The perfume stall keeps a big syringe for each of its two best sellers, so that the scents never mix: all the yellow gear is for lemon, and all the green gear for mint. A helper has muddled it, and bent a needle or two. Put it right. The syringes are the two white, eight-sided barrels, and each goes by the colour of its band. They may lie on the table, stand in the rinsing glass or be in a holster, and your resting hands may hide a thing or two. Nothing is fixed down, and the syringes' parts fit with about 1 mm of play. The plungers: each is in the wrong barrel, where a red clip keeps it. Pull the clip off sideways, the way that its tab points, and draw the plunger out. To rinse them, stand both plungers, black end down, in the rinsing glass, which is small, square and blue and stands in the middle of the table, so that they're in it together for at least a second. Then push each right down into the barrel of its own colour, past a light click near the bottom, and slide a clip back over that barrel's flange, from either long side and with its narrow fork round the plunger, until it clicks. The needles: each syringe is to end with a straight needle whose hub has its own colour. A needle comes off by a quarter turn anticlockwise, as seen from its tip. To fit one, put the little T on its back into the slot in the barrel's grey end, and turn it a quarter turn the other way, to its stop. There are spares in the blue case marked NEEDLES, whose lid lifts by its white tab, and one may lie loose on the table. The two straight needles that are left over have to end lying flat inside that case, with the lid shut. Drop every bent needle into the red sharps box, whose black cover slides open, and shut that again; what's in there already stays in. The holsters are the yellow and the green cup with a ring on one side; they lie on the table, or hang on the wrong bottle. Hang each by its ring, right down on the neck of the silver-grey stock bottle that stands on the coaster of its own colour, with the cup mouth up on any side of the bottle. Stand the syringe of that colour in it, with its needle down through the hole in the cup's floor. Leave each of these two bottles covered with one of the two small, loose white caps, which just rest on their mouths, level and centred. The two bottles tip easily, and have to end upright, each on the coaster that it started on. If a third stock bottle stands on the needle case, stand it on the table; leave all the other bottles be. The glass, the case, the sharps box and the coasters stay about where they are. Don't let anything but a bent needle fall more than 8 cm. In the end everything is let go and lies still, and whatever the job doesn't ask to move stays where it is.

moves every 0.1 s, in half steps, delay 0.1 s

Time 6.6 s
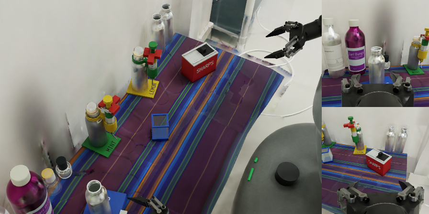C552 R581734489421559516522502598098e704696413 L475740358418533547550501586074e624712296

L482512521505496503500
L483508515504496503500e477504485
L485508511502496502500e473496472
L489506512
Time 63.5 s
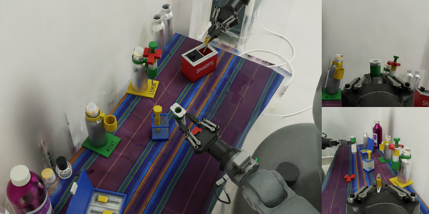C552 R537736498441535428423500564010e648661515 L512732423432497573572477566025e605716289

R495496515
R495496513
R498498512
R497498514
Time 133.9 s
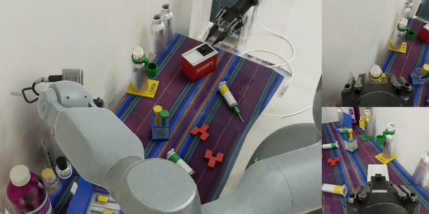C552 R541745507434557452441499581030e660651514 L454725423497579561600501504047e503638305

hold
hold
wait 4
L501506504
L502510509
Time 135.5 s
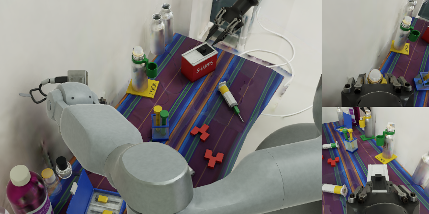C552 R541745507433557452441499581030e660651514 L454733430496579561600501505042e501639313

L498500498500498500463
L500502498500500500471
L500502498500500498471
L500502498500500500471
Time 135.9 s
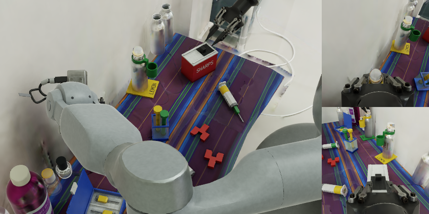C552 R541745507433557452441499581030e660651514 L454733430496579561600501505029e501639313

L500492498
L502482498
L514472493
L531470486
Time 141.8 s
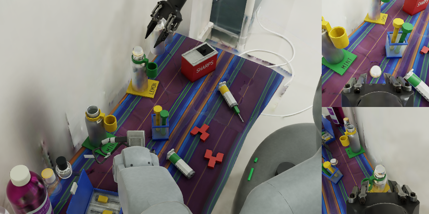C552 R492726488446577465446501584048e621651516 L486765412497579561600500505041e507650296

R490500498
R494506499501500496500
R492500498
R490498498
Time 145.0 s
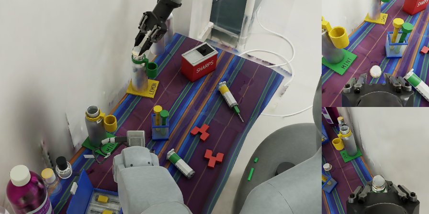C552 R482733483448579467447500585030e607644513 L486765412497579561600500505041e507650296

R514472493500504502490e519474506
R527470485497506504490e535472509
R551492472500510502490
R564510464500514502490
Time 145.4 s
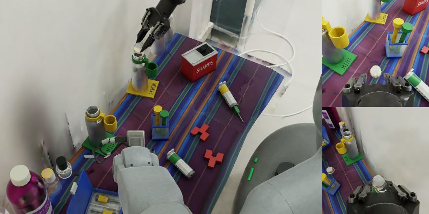C552 R485728481445577469451499587030e612641514 L486765412497579561600500505041e507650296

R559510459497510504490
R555518462495510503490
R555526462497514504490
R560532457497514504490e544508505
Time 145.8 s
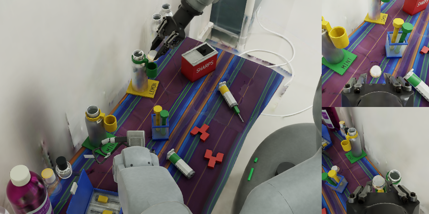C552 R496731475440576474459499591030e622643516 L486765412497579561600500505041e507650296

R553538458498516502490e530508504
R550552463498518498490
R547556461498516498490
R535560468498516498490
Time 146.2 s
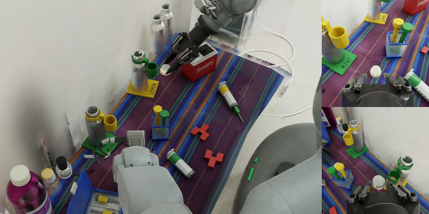C552 R505739468436575481471499596030e627646517 L486765412497579561600500505041e507650296

R526568473499518496490
R519568475499518496490
R511570476499516496490
R503572484501514494490
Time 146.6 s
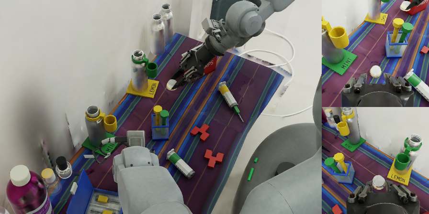C552 R509752464436576490485500599030e624652516 L486765412497579561600500505041e507650296

R498566489501514494490
R498540491501508496490
R497534493501504496490e487532493
R496532499500506498490e491532492
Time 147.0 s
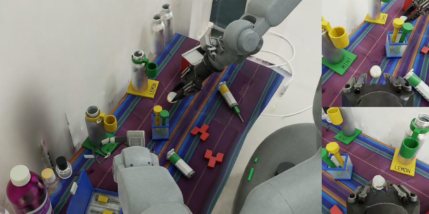C552 R509763462438578495492500600030e617658515 L486765412497579561600500505041e507650296

R496532499
R494522499500504500490
R496520499
R498516500
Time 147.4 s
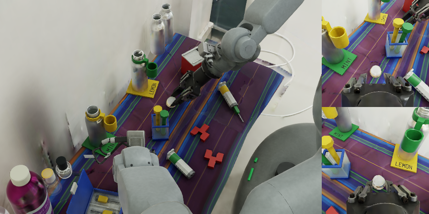C552 R508768462438579497495500600030e615663513 L486765412497579561600500505041e507650296

R500514500
R500512500
R502514498
R500512500
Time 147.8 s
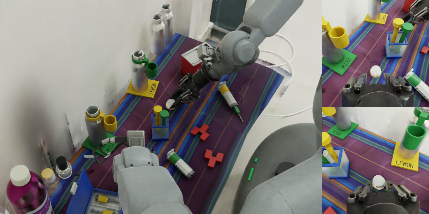C552 R508771462438579497496500600030e614664513 L486765412497579561600500505041e507650296

R502514500
R500510500
R502506498
hold
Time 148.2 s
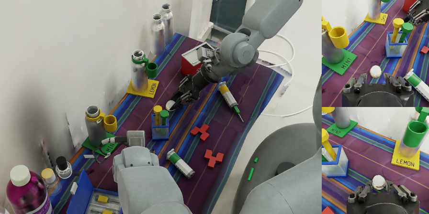C552 R508772462438579497496500600030e614665513 L486765412497579561600500505041e507650296

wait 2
R502502498500500500514 L498492512502496500500
R500500500500500500512 L493486523504494501500
R504496501500500500511 L489472545506490501500
R508490500 L484466558507488504500
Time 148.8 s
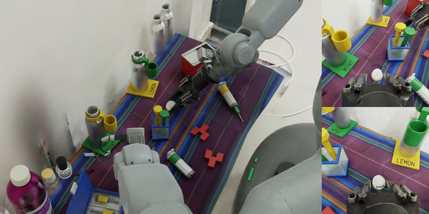C552 R508773462438579497496500600039e614665513 L484763415494578562600501508041e507651297

R508490502 L489470553507492504500
R515482507 L492474549506490501500
R522476511 L488470557508486502500
R524472513 L491464564510488502500e494522519
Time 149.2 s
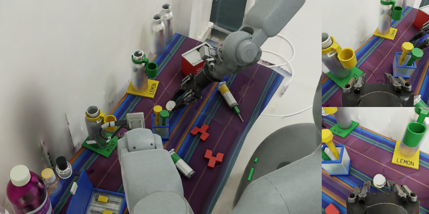C552 R510770462438579497496500600040e616664513 L481757425487575565599502517041e505652301

R530478524 L497468563508488502507e494526521
R535480540 L499468565507486504507
R536484544 L505468566509488504505
R531490547e558492508 L511472566510488502500
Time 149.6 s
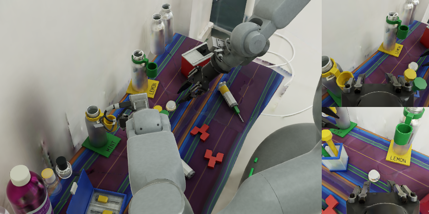C552 R516766466438579497495500600040e624660515 L480750438479571568596503527047e504656306

R529496549e556496505 L513474568510486502500
R525498550 L517474567510488502500
R514496533 L524478564508488502500e498542538
R505498517 L528480565507486504500e501550543
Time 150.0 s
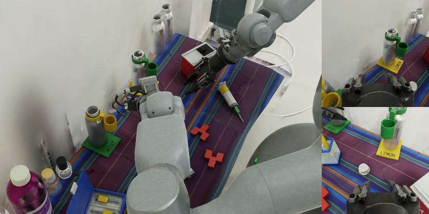C552 R521765474438579497495500600040e633658516 L481745450471566569593504536047e502660314

R501498506 L534482564510488502500
R499500504 L539486557510488502500
R499500504 L537494548508488502500
R499500504 L542496543508492500500
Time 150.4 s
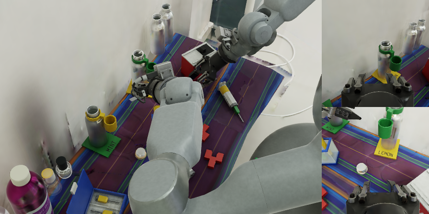C552 R521765475438579497496500600040e634658516 L487742462462561570589504545047e502668323

L528496532506492501500
L524498523504494501500e509532524
L524500521504496499500e510532520
L519502516502496500500
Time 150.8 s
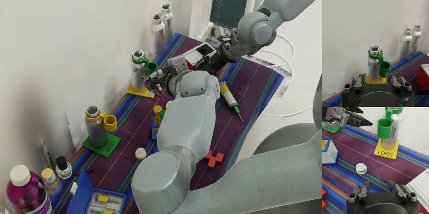C552 R521765475438579497496500600040e634658516 L493741468458558570587503550047e503674330

L515500515502496500500
L512498513
L509500508502496500500
L507500507
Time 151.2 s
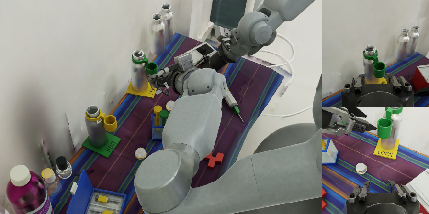C552 R521765475438579497496500600040e634658516 L496741470456557570586502552047e504676333

L511502508
L506500509502498500500
L505500507
hold
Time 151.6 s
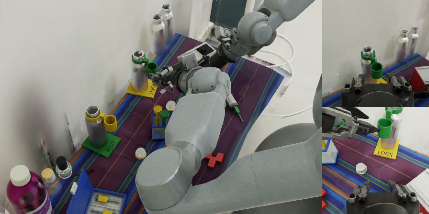C552 R521765475438579497496500600040e634658516 L497741472456556570585502553047e505678334

hold
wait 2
L497504505502498500500
L496508511
L492516519504498499500
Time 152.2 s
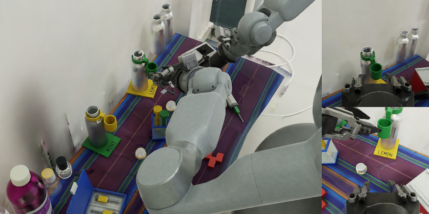C552 R521765475438579497496500600040e634658516 L497742473455556570585502553047e505679336

L487520526
L483526525502500500500
L483524525504500501500
L484522517
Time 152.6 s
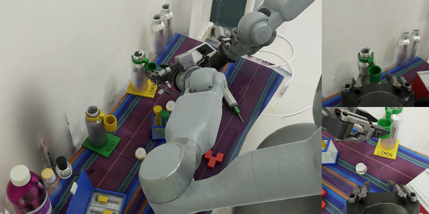C552 R521765475438579497496500600040e634658516 L495745478455553571584500554047e506681339

L489516512
L494506507498500500460
L497504504498500500460
L500502502500500500463e504508499
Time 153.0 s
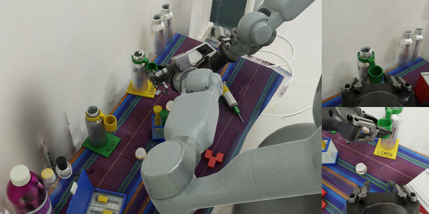C552 R521765475438579497496500600040e634658516 L493747480455554571584500554035e507682341

L500500500500500500466e503508496
L500502498500500500466
L498500500500500500466
L500498500
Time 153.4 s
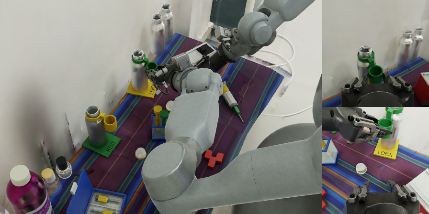C552 R521765475438579497496500600040e634658516 L493747480454553571584500554034e507683341

L498496500
L498492500
L498488500
L498482500
L500480500
L500478500
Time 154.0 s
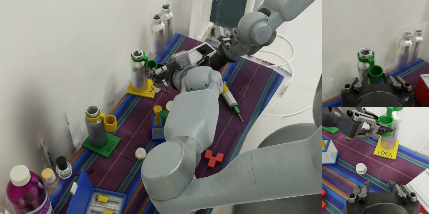C552 R521765475438579497496500600040e634658516 L493745480454553571584500554034e507682341

L500478500
L498482498
L500484498
L500490498
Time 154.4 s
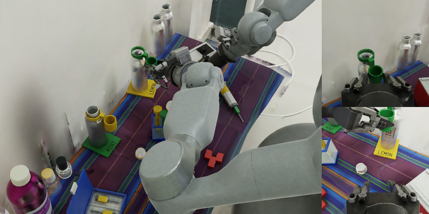C552 R521765475438579497496500600040e634658516 L493742480454553571584500554034e506681341

L500494500
hold
hold
R498484498502502500500 L498490498
R495470495502504502500 L498482498
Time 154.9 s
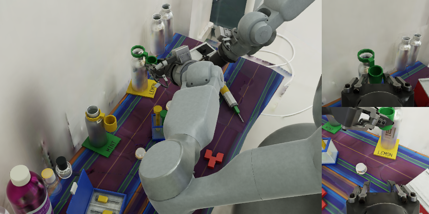C552 R521765475438579498496500600040e634658517 L493741480454553571584500554034e506680340

R489446485499504506500 L494472489
R489432483500504508500 L491468476
R489436485500504508500 L489470475
R485446474498504508508 L484470466
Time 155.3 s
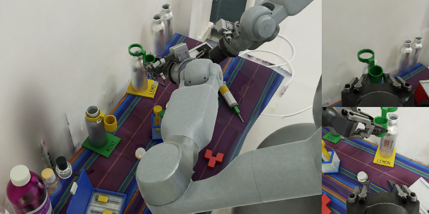C552 R519754474435576501499499600040e636656517 L491736477454554571584500554034e505677336

R477446471500506508508e494510499 L477470451
R474448466500504508506e488514498 L472472447e501494437
R465462452498502508500 L477472451e506498438
R456476446500504508500 L478474447
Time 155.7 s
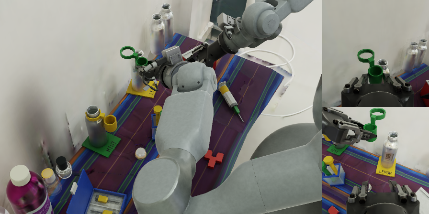C552 R515744470431573504504498600047e634657517 L486730467454554571584500554034e504674326

R455482440500502508500 L475474444
R454486436498502508500 L476472446
R450490435498504508500 L477472444
R448494434498504508500e431550478 L473472443e515488436
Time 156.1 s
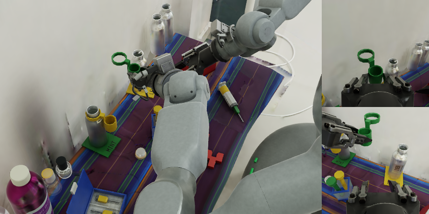C552 R506740461427568508508497600047e622662515 L480725456454554571584500554034e505671313

R448498434498502508500e434556472 L473472443e519490437
R446498436500504508500 L473472443
R445498438500504508500 L473474443
R448504432498502508500 L472472445
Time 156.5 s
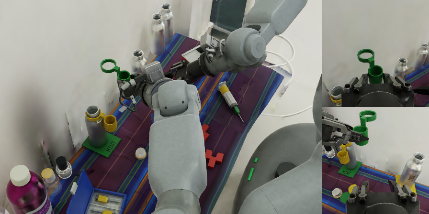C552 R495740450424564511512497599047e609671510 L474720444454554571584500554034e509667300

R448508436500504508500 L473472443
R450510437500504508500e441556449 L471472443
R450510435500504508500e446558446 L473474443
R453510441499504506500 L474476448
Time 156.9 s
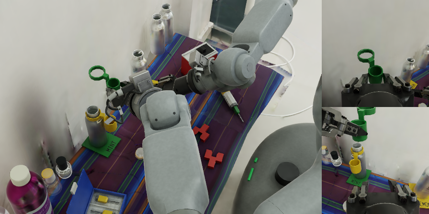C552 R485741440421559514516497599047e597678501 L469715432454554571584500554034e513662289

R457506449499502506500 L478478457
R467504461499502506500 L482482466
R476506467499504504500 L487486473
R481506472 L488490477
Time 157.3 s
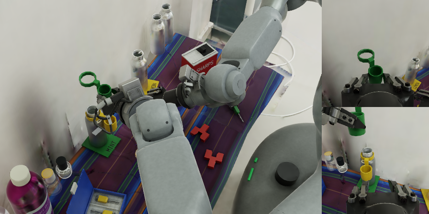C552 R478742432419556516518498598047e589684494 L464711424454554571584500554034e517658282

R483504474500502502500e487522475 L491490484
R487502481e492522478 L493492486
R491504482500500502500 L492494488
R491500486 L494496489
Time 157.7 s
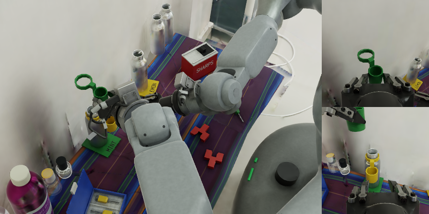C552 R474743428418555518520498598047e586688489 L463709420455553571584500554034e519656279

R493502486 L494494491
R495502485500502502500 L494494491
R495502487 L493494493
R495504487 L495496493
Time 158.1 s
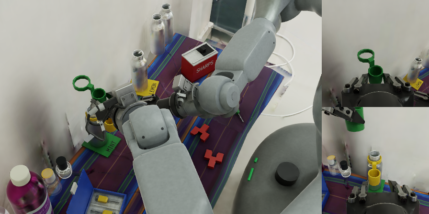C552 R473742427417553518521498598047e585688487 L462708419455553571584500554034e520655278

R498504491 L497498495
R502502492
R501502494
R501502494
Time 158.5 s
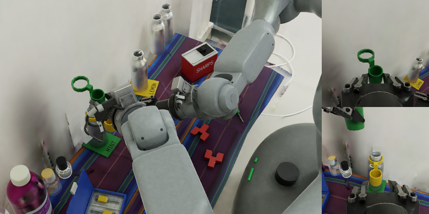C552 R472742426417553519521498598047e584689486 L461708418454553571584500554034e520655277

R501502494
R501502494
R501502494
R503502496
R503502496
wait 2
R496504499498500498500
R490506498499502496500
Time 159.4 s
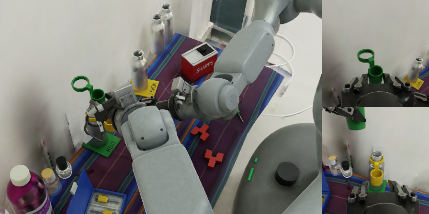C552 R472743425418554518521499598047e583689486 L461708418455553571584500554034e521655277

R477508502499504496500
R469508502499504496500
R466512505
R466512505498502498500
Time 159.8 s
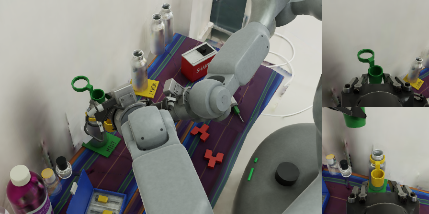C552 R468745425420557519523499597047e581689483 L461708418455553571584500554034e521655277

R474512505
R479506504
R489504502500500500460
R495500503500500500460e504508499
